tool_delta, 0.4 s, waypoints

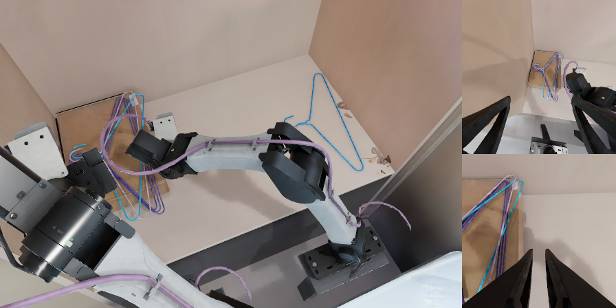R -163 792 499, -16 67 72, 96 -6 27, 18. L -267 487 247, -38 64 66, 86 -1 51, 89. Camera 945, 0 86 51, 100 0 0

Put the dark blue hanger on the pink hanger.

R499589508512504498505 L500500500500500500501
